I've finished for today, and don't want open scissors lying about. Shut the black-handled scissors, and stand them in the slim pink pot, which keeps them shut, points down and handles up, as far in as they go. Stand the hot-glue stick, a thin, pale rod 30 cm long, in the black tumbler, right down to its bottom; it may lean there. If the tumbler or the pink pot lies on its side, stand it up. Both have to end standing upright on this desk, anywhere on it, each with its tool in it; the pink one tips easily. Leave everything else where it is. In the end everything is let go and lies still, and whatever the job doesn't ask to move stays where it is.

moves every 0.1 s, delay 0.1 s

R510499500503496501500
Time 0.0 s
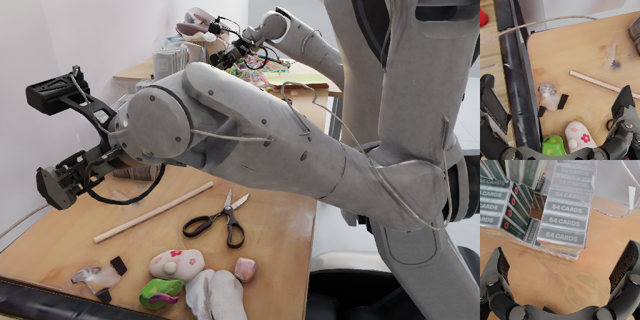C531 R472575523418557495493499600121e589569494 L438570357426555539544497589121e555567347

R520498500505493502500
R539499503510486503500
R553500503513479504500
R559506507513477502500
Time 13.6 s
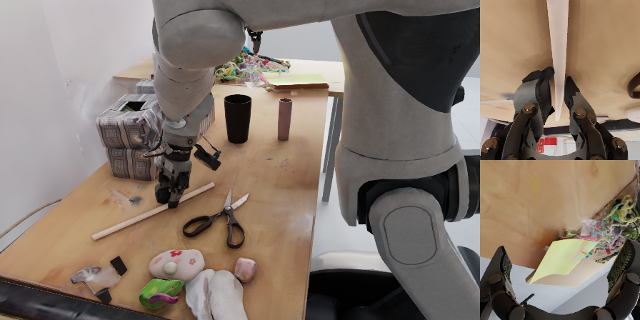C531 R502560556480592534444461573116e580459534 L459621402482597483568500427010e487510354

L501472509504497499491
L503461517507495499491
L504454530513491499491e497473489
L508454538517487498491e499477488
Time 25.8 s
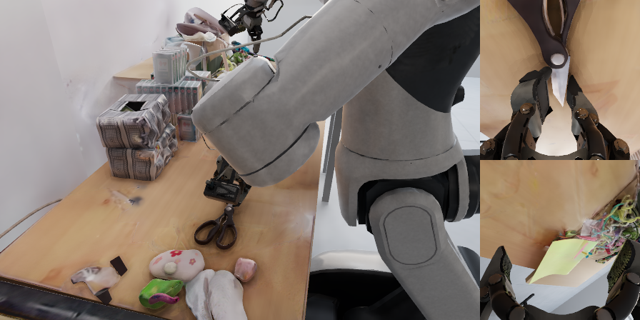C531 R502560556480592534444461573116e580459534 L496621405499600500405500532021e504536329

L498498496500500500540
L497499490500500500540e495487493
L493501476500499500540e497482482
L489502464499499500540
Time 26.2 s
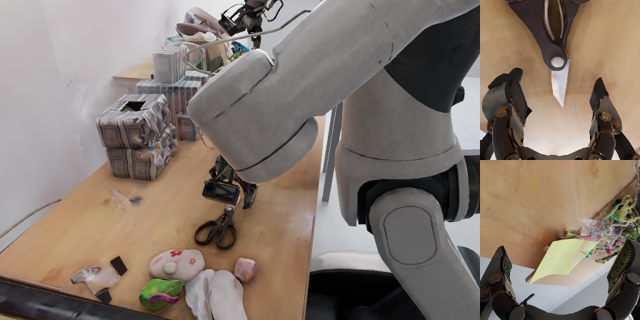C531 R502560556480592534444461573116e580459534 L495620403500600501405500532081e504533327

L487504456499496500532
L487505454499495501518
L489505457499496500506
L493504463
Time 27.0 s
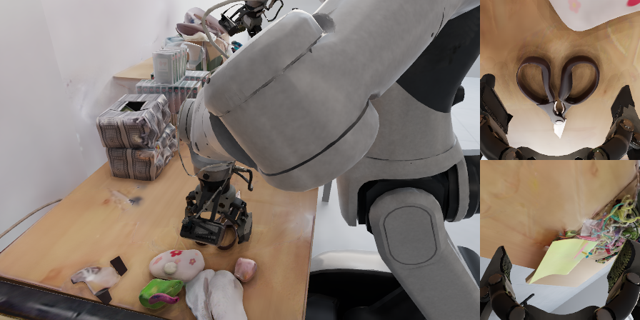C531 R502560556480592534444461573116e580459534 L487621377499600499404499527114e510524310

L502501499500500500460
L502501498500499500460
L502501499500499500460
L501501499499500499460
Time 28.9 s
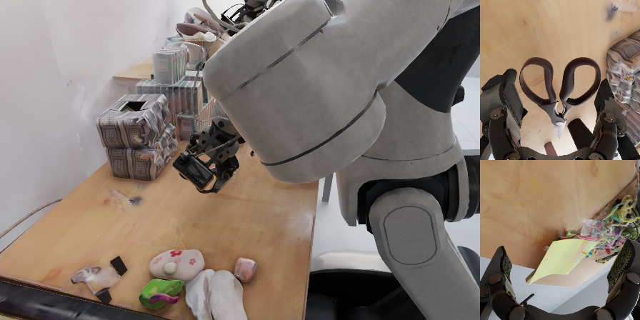C531 R502560556480592534444461573116e580459534 L477595399454586522425449543084e510521308

L497460549512517524490e500512506
L501461548511517523490
L506460548510518523490
L508459548510519523490
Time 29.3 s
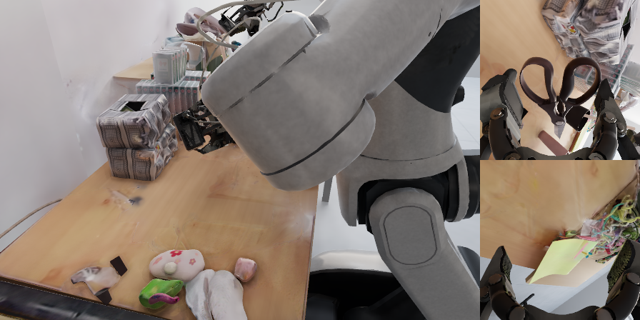C531 R502560556480592534444461573116e580459534 L474578419435559547461420547083e509524311

L511460546509519523490
L513461544508519523490
L517463543507520523490e493504512
L519463542506520524490e493504512
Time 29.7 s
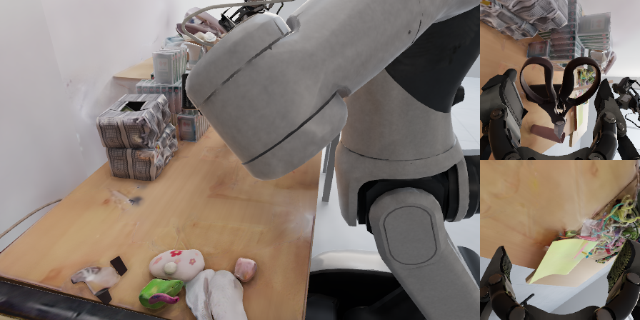C531 R502560556480592534444461573116e580459534 L479561438437529572505409541083e505525316

L522467539505520524490
L525467538505520524490
L527470536504520524490
L528472535503520525490
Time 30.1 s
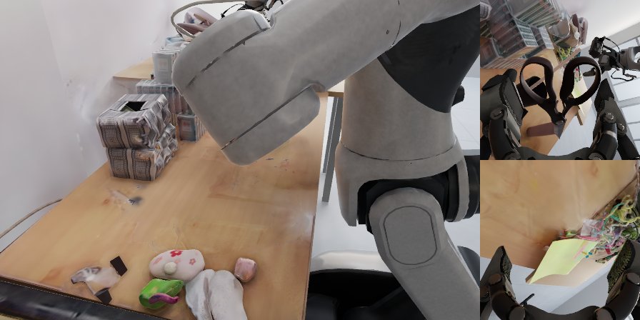C531 R502560556480592534444461573116e580459534 L489547455456504590547416527083e501524323

L529476532502519526490e487493520
L531478531501519526490e488493521
L530482529500518526490
L530484528501517527490
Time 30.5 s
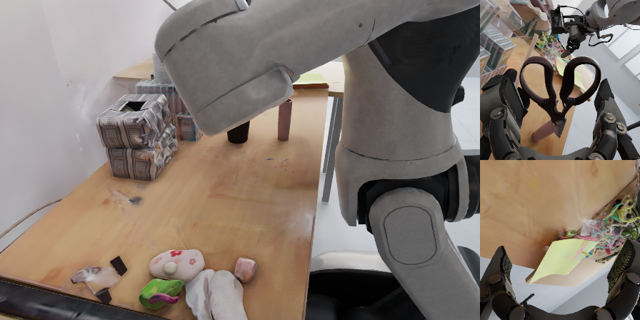C531 R502560556480592534444461573116e580459534 L502539468484491598580440507083e495521331

L530491526499517527490
L530494524498516528490
L526495522499514527490e491486525
L525497520499513524490e493489524
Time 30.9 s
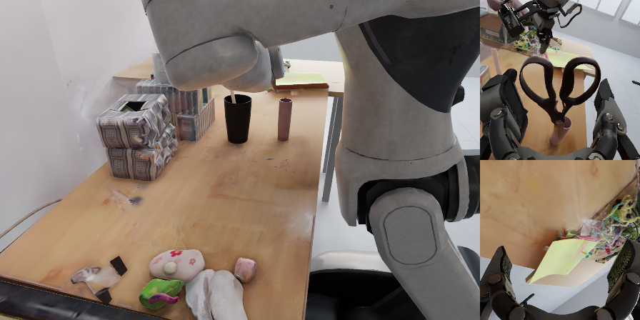C531 R502560556480592534444461573116e580459534 L515536478512493599596477487083e489514342

L516496514500508516490
L510495510500505511490
L505498505500503505490
L502498502
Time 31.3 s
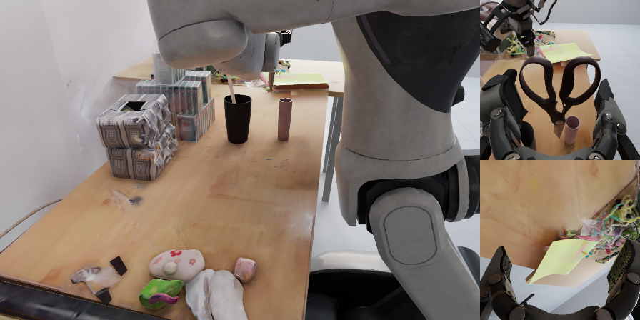C531 R502560556480592534444461573116e580459534 L521536483524498597597497476083e488510349

hold
L501498500
L501498500
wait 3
L505500505
L510502509
L519506517
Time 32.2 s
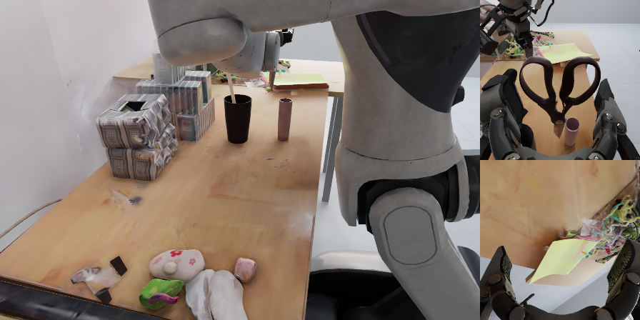C531 R502560556480592534444461573116e580459534 L522535485525498597597498475083e487510351

L525508524
L525511522499500499490
L520513517
L511519510e507519511
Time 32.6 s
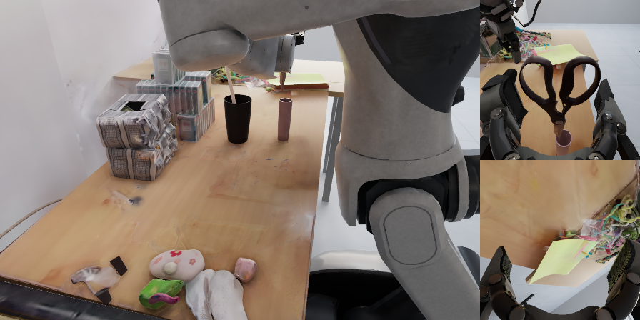C531 R502560556480592534444461573116e580459534 L531538493524498597597498476083e489515361

L506524505e507520505
L501531502
L502535500
L502542499
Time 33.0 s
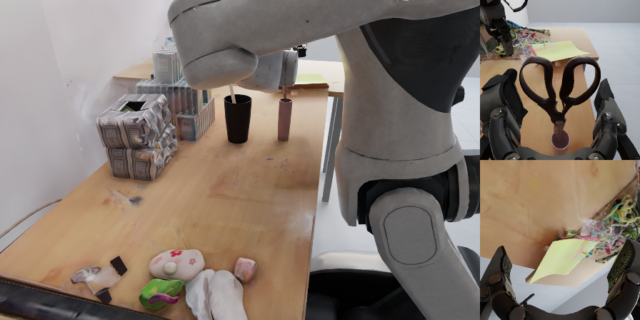C531 R502560556480592534444461573116e580459534 L533548495524498597597498476083e491522364

L502545499
L502541499e513526501
L501535499e513524500
L499525500
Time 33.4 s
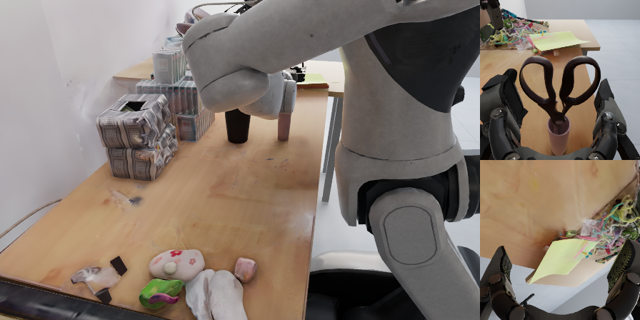C531 R502560556480592534444461573116e580459534 L534564495525498597597498475083e495530366

L500520500
L501514500
L501509500
L501504500
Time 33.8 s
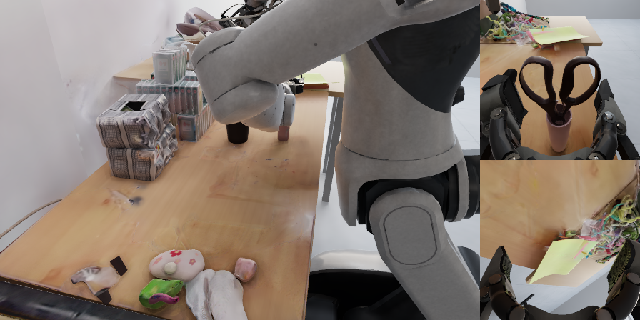C531 R502560556480592534444461573116e580459534 L534571495524498597597497476083e498534366

L501502500
L501502500
hold
hold
hold
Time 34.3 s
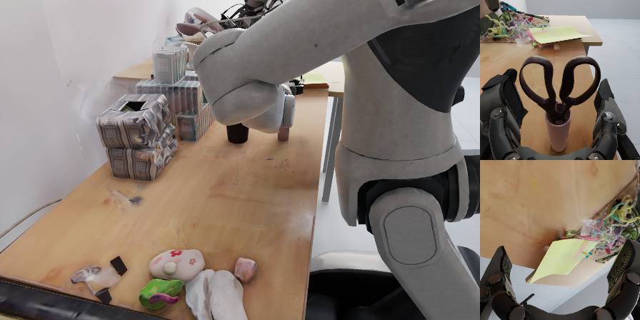C531 R502560556480592534444461573116e580459534 L534572495524498597597497476083e498535367

hold
L500500499500500500538
L500500499500500500538
L500500499500500500532
L499501499500500500512
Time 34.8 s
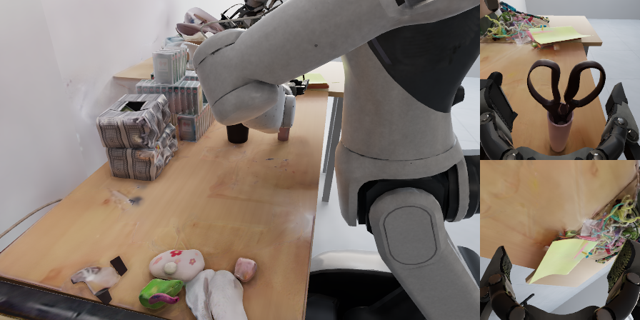C531 R502560556480592534444461573116e580459534 L534572495524498597597497476114e498535366

L498499493
L496498488
L492494476
L490491467
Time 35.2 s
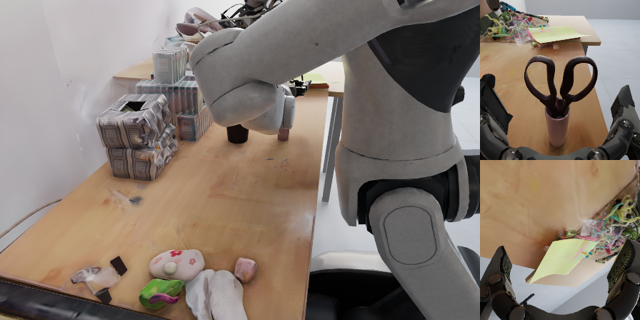C531 R502560556480592534444461573116e580459534 L533571491524498597597497476120e497534363

L488488460
L488484458e495487454
L488483461e498487455
L488482466
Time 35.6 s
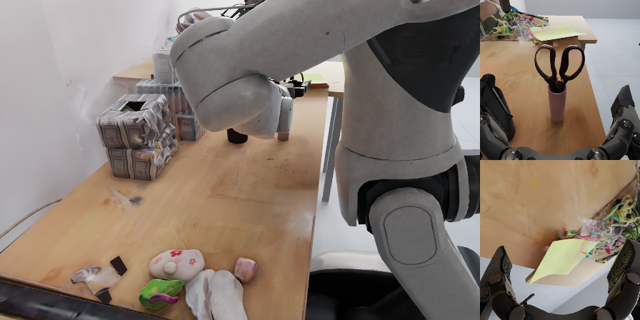C531 R502560556480592534444461573116e580459534 L530566475525498597597497475120e494528348

L492485477
L495491485
L498495493
L499498498
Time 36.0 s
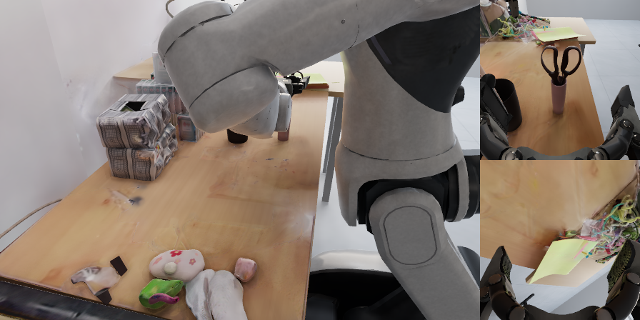C531 R502560556480592534444461573116e580459534 L527561466524498597597497476120e494524338

hold
hold
hold
hold
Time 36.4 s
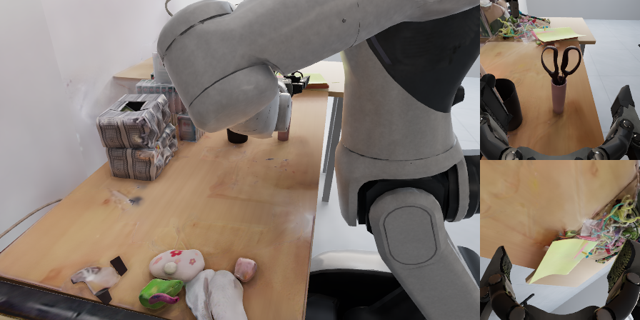C531 R502560556480592534444461573116e580459534 L527561466524498597597497476120e494524337

hold
hold
hold
hold
